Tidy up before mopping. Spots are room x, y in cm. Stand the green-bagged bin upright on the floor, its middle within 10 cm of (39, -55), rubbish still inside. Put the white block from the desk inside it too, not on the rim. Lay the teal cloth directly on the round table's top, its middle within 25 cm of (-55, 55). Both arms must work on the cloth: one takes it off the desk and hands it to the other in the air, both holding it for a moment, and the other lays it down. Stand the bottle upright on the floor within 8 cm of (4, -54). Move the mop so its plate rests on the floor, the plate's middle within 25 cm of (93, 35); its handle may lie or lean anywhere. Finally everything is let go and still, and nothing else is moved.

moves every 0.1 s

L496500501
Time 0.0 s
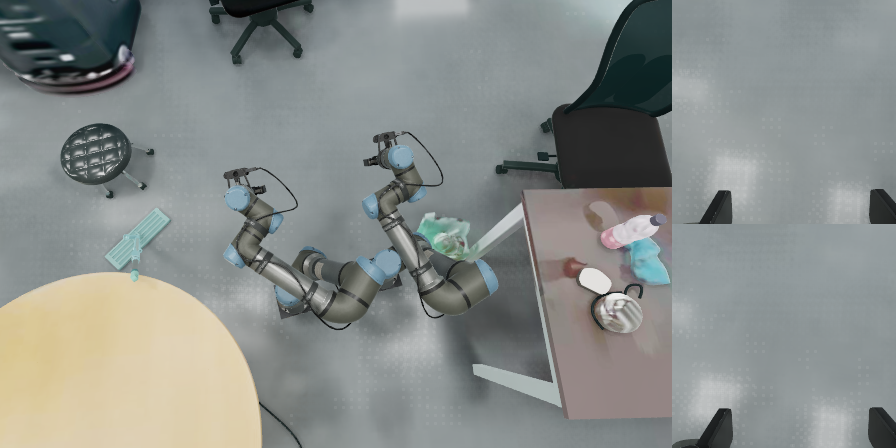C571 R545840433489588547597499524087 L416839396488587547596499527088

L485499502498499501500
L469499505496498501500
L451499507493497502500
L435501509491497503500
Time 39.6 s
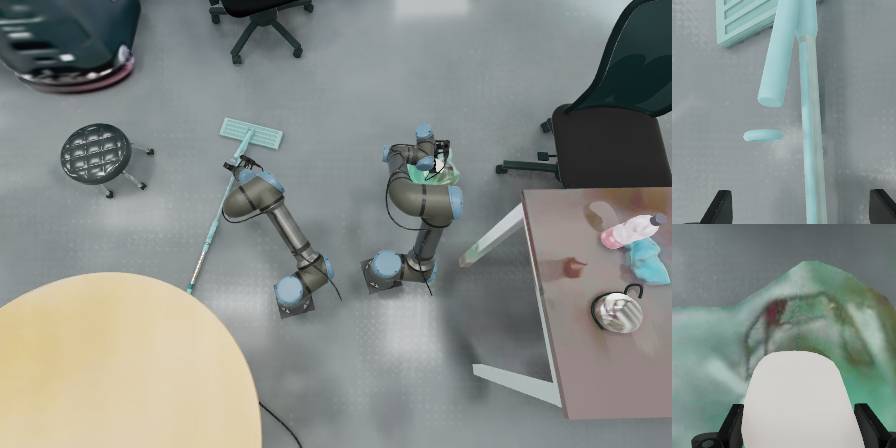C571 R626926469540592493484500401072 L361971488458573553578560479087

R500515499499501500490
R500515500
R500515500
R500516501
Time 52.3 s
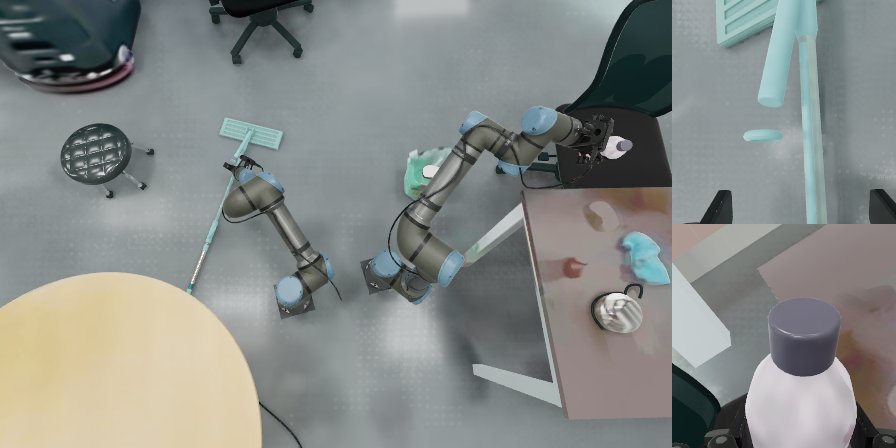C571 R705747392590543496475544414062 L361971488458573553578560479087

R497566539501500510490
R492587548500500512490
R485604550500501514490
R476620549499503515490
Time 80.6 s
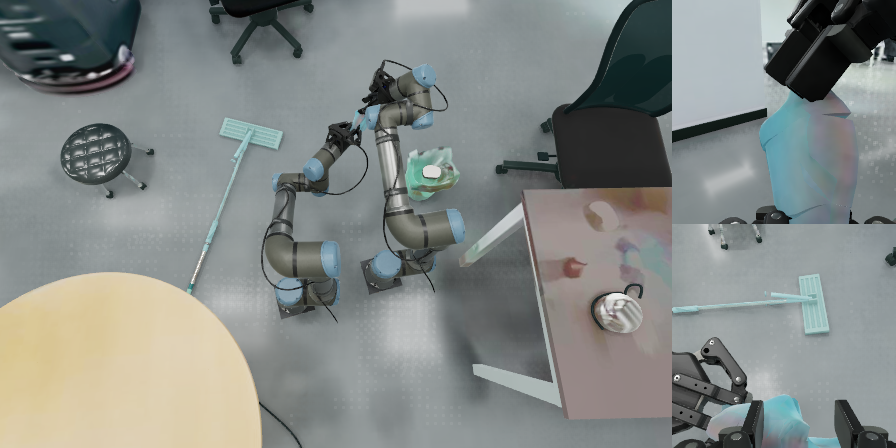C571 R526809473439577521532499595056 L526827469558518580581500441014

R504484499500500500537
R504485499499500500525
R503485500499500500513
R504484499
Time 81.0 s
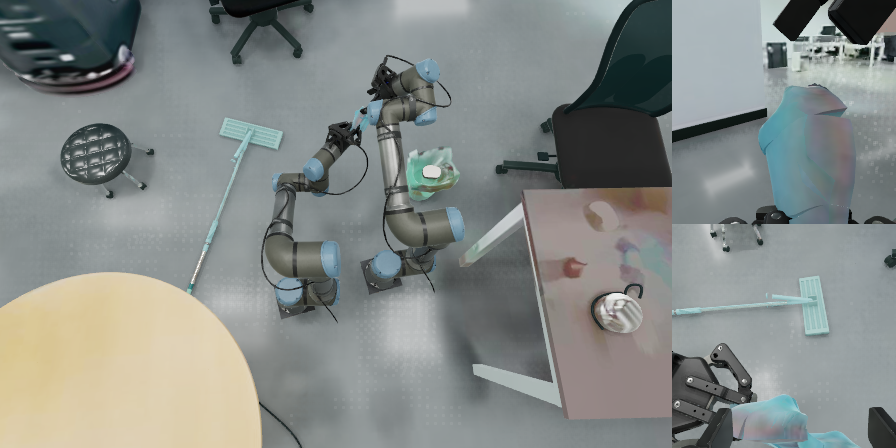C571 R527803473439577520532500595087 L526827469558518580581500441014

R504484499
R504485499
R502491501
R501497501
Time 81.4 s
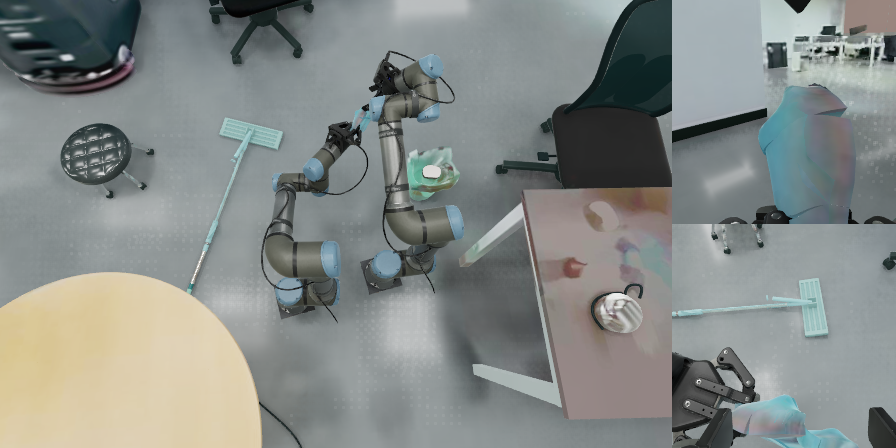C571 R528799472439577520532500595087 L526827469558518580581500441014

hold
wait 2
L494497501501499500490
L476489506502495501490
L449477511504490504490
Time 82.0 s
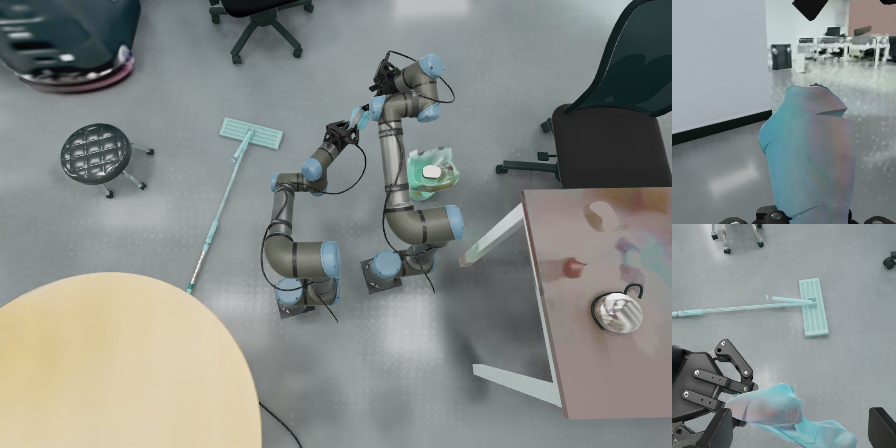C571 R528799473439577520532500595087 L523826470556517581582501443014

L421465514505484506490
L396454511506479508490
L376445503507475510490
L361439490507472513490
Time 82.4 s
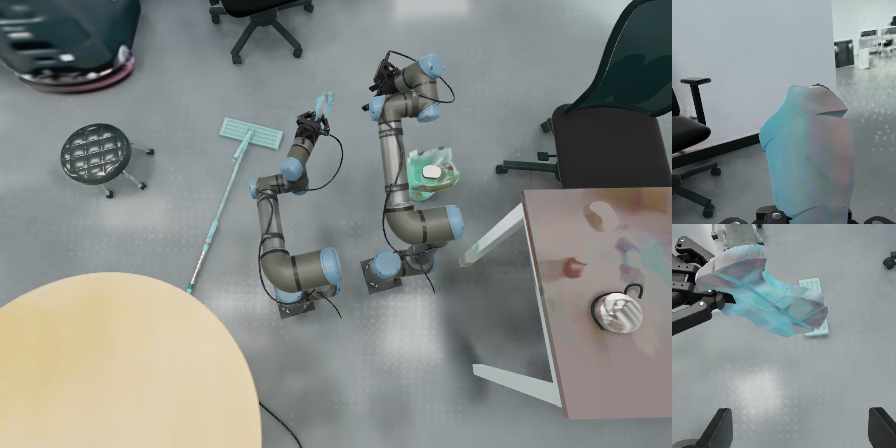C571 R528799473439577520532500595087 L481808472529516594594514469014

L354435474506469514490
L406457478504479509490
L406456465503477510490
L397452448502473513490
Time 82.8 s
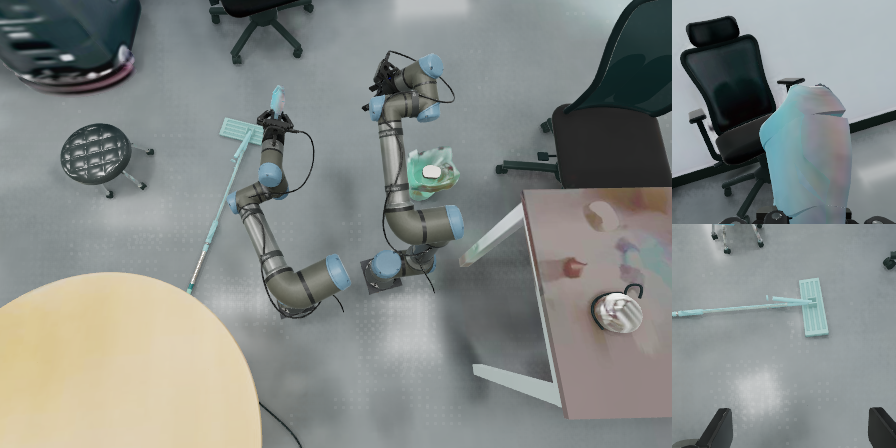C571 R528799473439577520532500595087 L441791460496513599596529500014

L409457452502476511490
L419459442500476511490
L419457426499473512490
L430461433499476511490
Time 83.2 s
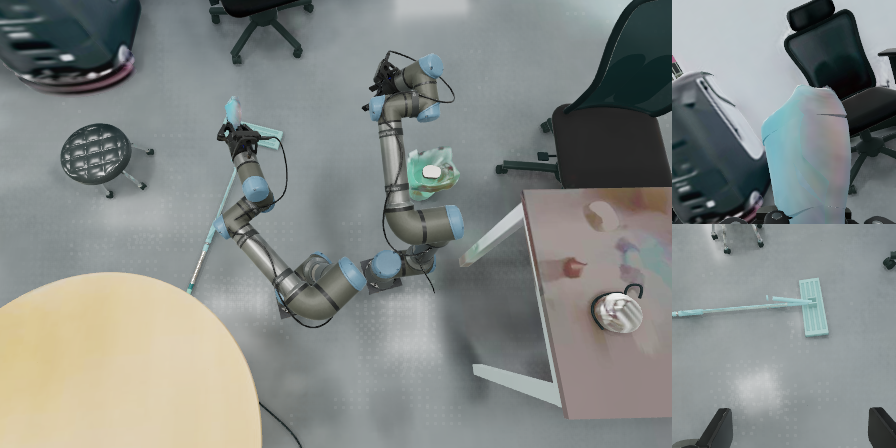C571 R528799473439577520532500595087 L408774435460510591584543532014

L445466429498477510490
L450466419497474511490
L443456388495465514490
L463463396494467513490
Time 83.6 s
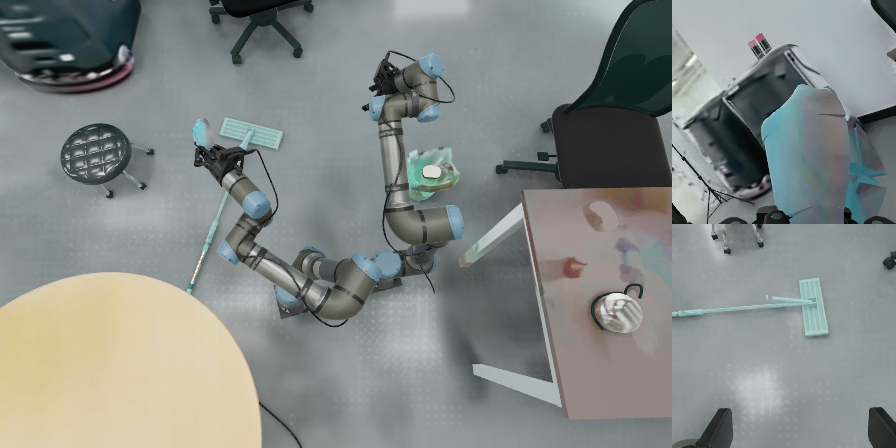C571 R528799473439577520532500595087 L390761403430507571562556555014

L479470406494471510490
L491477420494475509490
L499483436495479506490
L503488454495484505490
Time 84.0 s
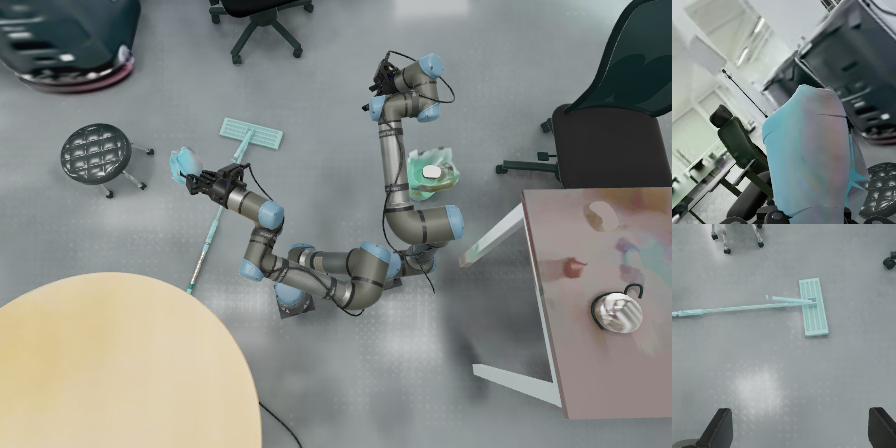C571 R528799473439577520532500595087 L387754376412503548538565565014

L503493473497491503490
L502496488499496501490
L501498498
hold
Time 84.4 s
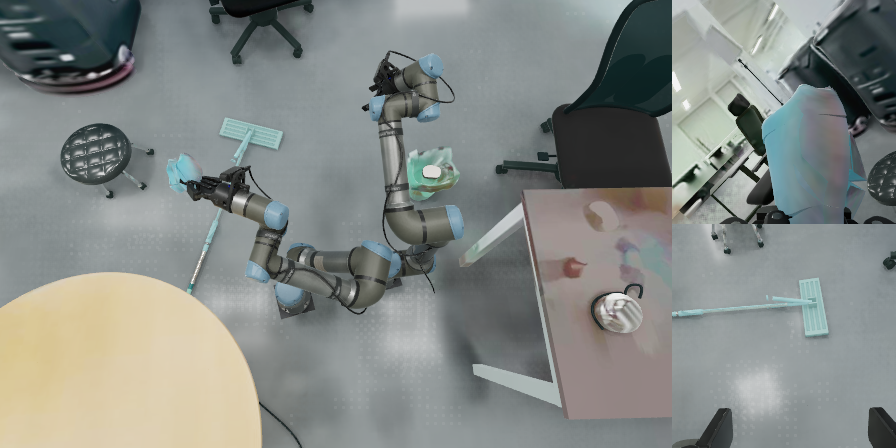C571 R528799473439577520532500595087 L388752369409503540531567567014

hold
hold
L495500497500499500490
L482501488499494497490
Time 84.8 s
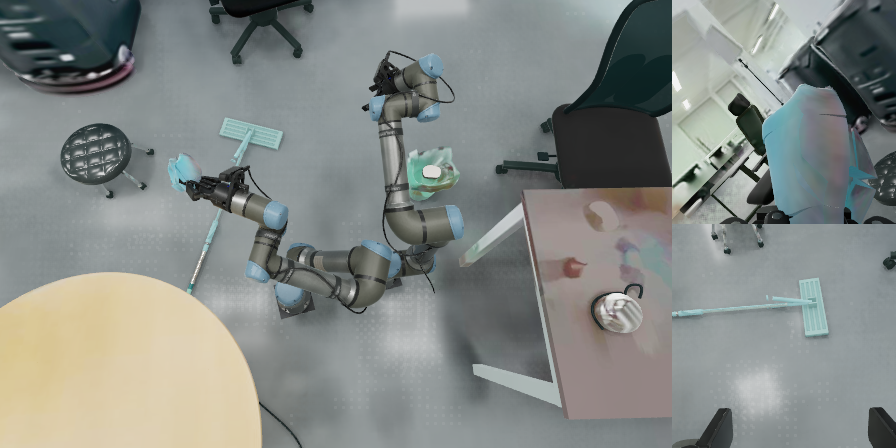C571 R528799473439577520532500595087 L387752369408503539531567567014

L462502471499487494490
L444504453499479490490
L430507432499473488490
L427510414499468485490
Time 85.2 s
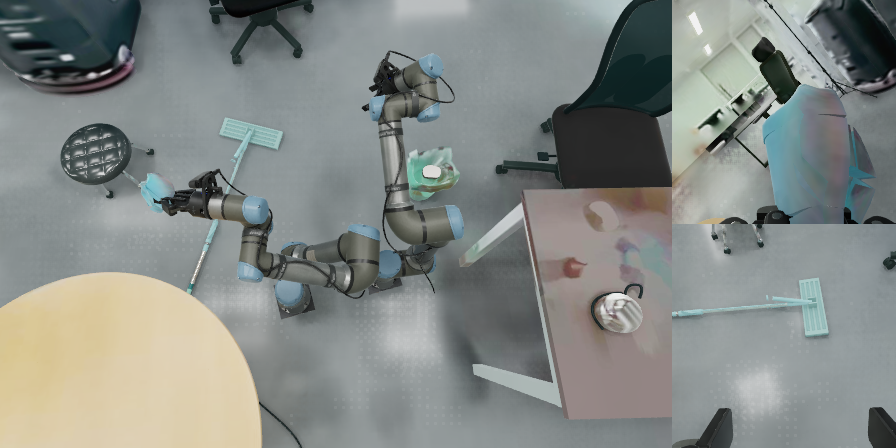C571 R528799473439577520532500595087 L367754349402515514520565573014

L429512392500464483490
L439514376501461482490
L452517361501459481490
L471519353502458480490
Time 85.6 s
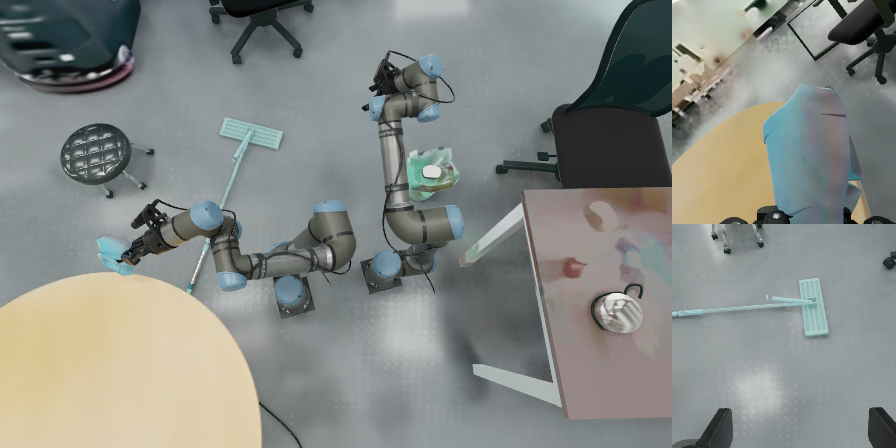C571 R528799473439577520532500595087 L348759303413538467497562579014

L491520350503458480490
L511519354505460481490
L528519365505462483490
L540517379505466484490
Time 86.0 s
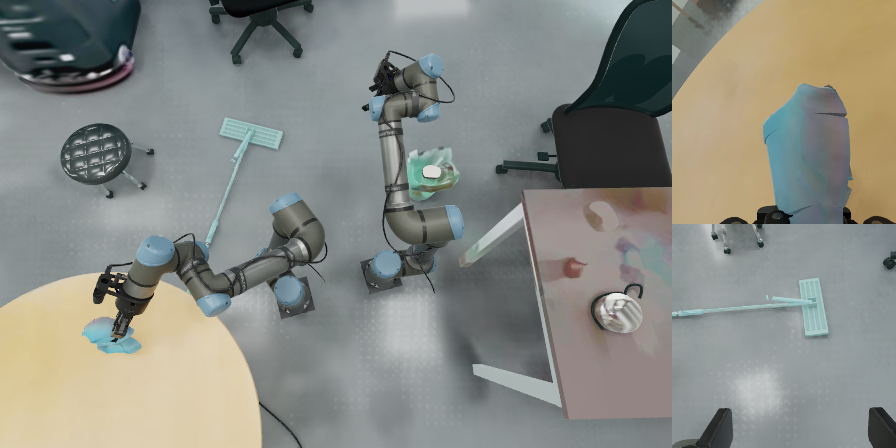C571 R528799473439577520532500595087 L354766251450557435472560575013

L545515398505470486490
L545512418505475489490
L538509441504481492490
L525506465502489495490
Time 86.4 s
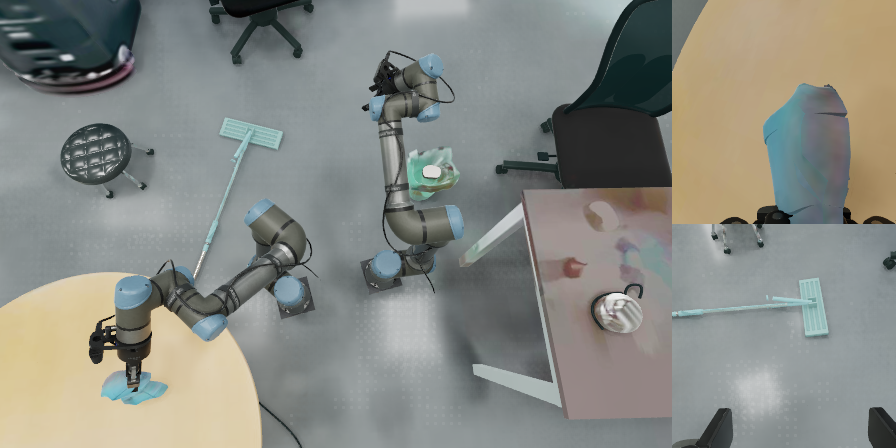C571 R528799473439577520532500595087 L370771223479566428459561568013

L511502485501496498490
L503501496
hold
hold
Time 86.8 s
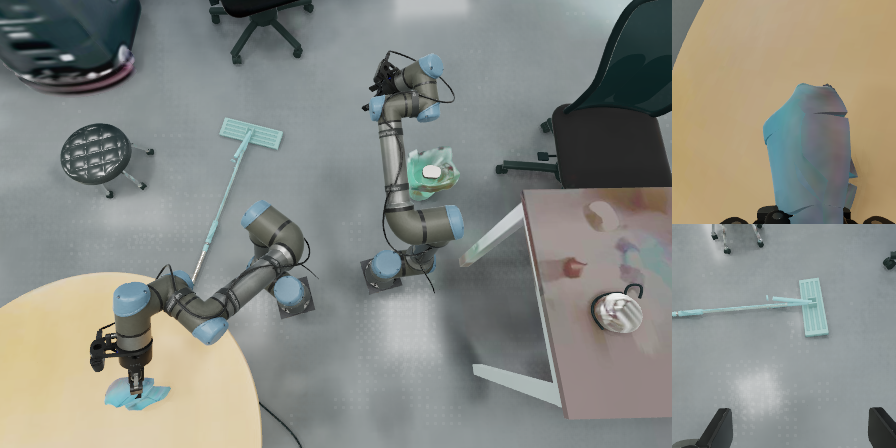C571 R528799473439577520532500595087 L372771221481567428458561567013

hold
hold
L501506502
L501512504
L501516505
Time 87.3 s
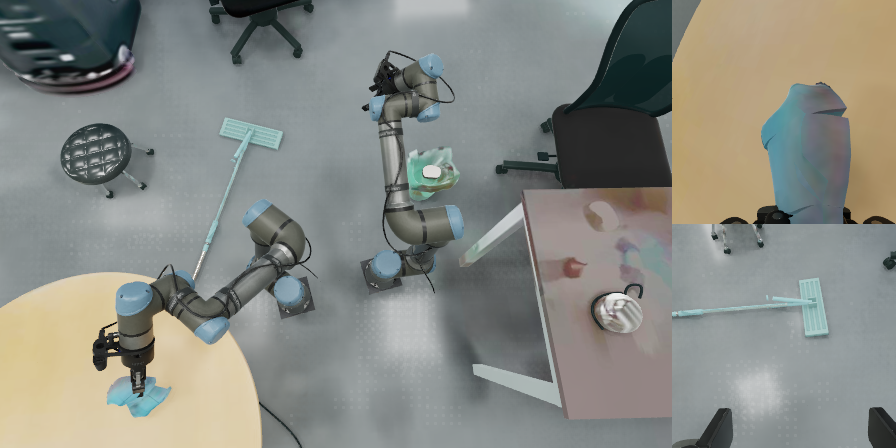C571 R528799473439577520532500595087 L372774222481567428458561567013

L501516504
L501516504500499499490
L501516504
L501516505
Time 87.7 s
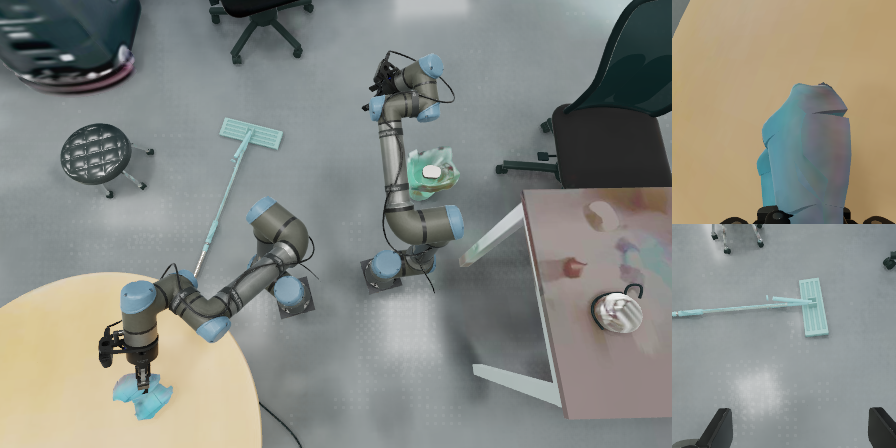C571 R528799473439577520532500595087 L373779223482567428458561567013

L501516504
L501511503
L500505502500500500540
L500501501500500500540
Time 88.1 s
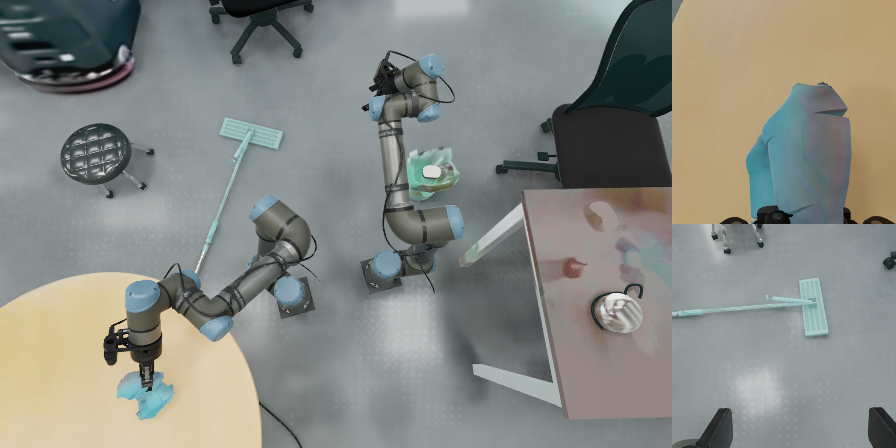C571 R528799473439577520532500595087 L373783224482567428458561567013

L500500500500500500540
L500500500500500500540
L500500500500500500540
L500500500500500500536
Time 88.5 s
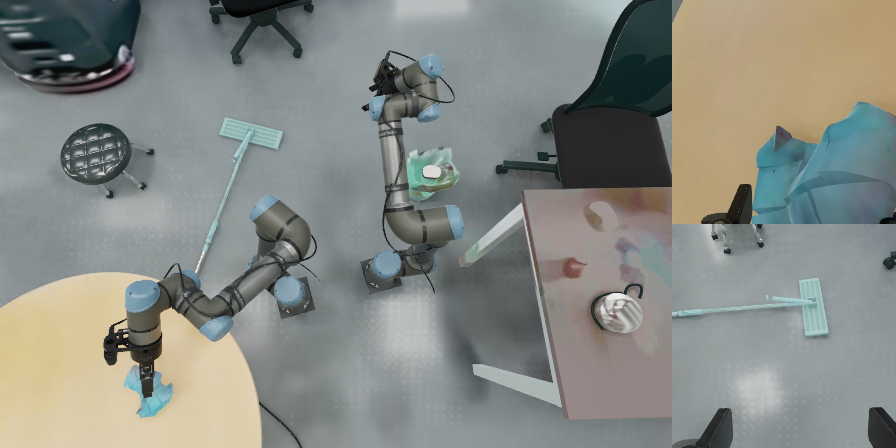C571 R528799473439577520532500595087 L373783224482567428458561567071

L500500500500500500523
L500500500500500500510
hold
hold
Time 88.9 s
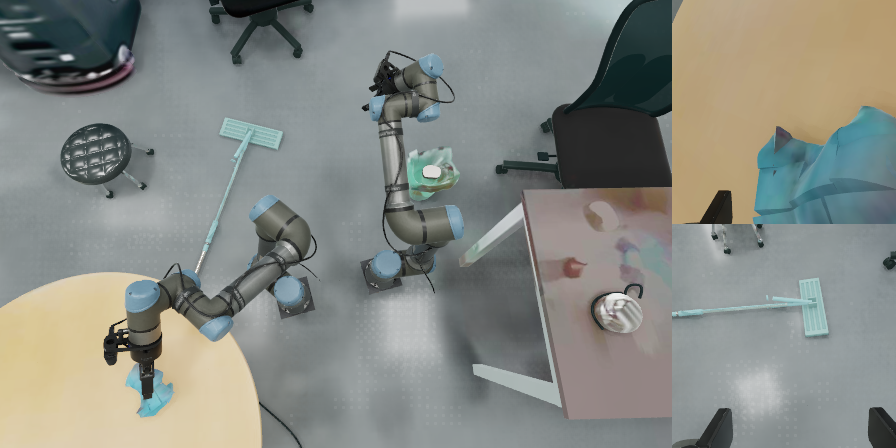C571 R528799473439577520532500595087 L373783224482567428458561567088

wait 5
L500495502
L501489505
L501484506
L502485506
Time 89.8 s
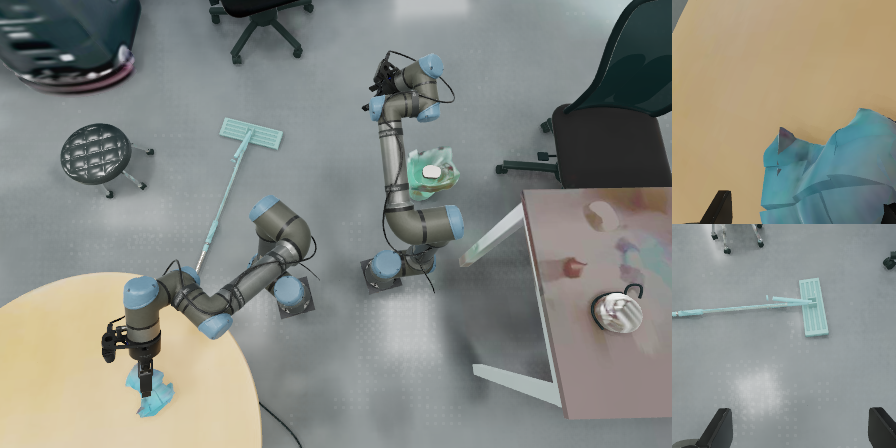C571 R528799473439577520532500595087 L373779226482567428458561567088

L501485505
L502485506
L501485506
L502485506
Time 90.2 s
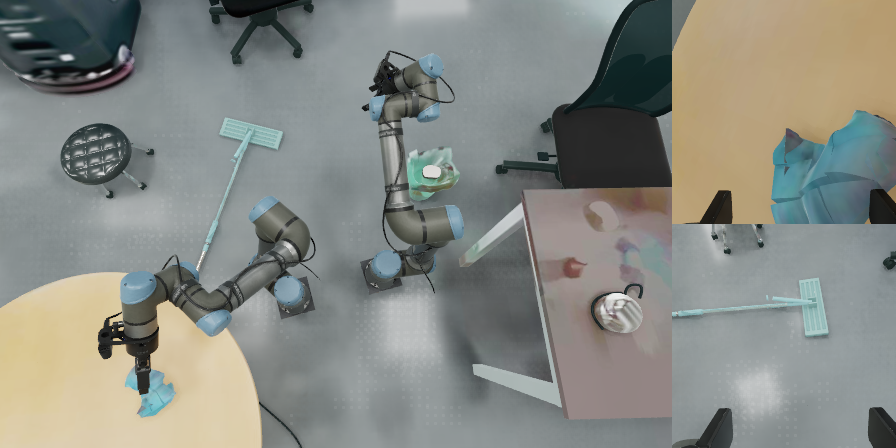C571 R528799473439577520532500595087 L374774228482567428458561567088

L501490503
L500495501
hold
hold
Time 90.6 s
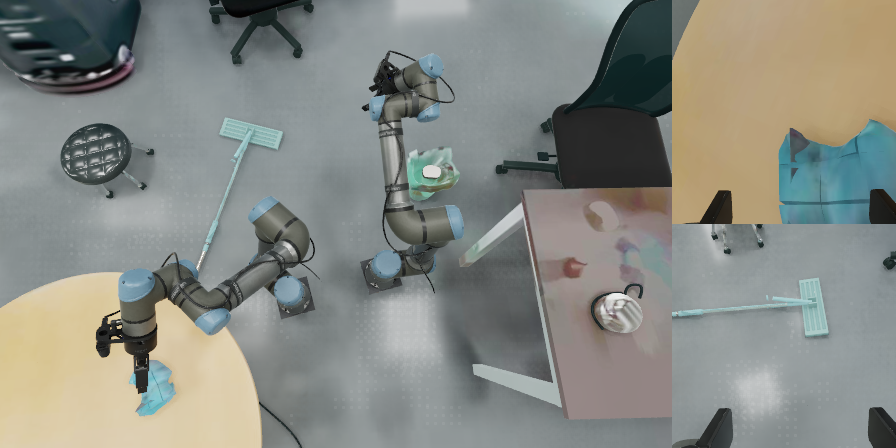C571 R528799473439577520532500595087 L374772229482567428458561567088

hold
hold
L500493504
L502475514
L505455528
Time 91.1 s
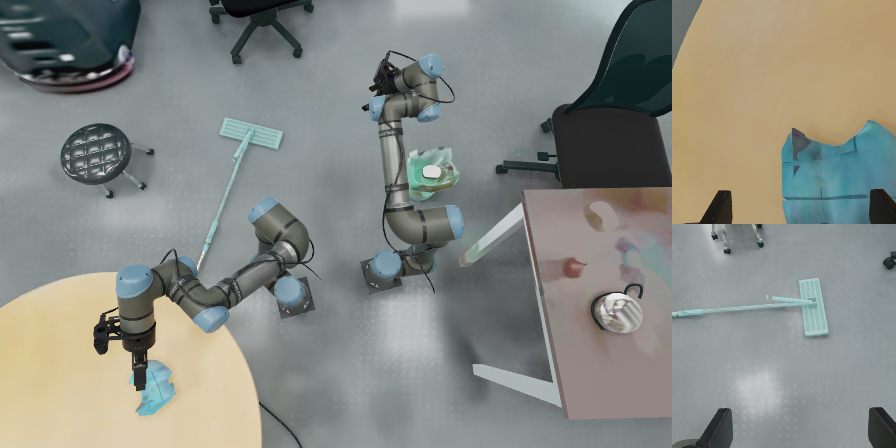C571 R528799473439577520532500595087 L374766232482567428458561567088

L509444537
L512449537
L511464527
L506484512
